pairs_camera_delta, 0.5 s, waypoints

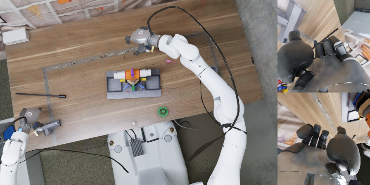R -28 -228 1201, -21 23 95, 50 86 -10, 49, tips -55 -130 241, -52 -191 240, -11 -127 172, 11 -127 167, 23 -134 139. L -545 142 1292, -33 25 91, -20 -96 19, 59, tips -80 131 220, -79 203 222, -32 148 127, -13 151 125, 2 166 111. Camera 1384, 0 -16 -99

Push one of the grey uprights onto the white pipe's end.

R: position x=+0 y=+0 z=+0 grip=+1 thumb thumb_x=+0 thumb_y=+0 thumb_z=+0 index index_x=+0 index_y=+0 index_z=+0 | L: position x=-25 y=+14 z=+2 rotation rx=+5.4 ry=+12.2 rz=-6.1 grip=+2 thumb thumb_x=+0 thumb_y=+1 thumb_z=+0 index index_x=+0 index_y=+0 index_z=+0 ring ring_x=+0 ring_y=+0 ring_z=+0
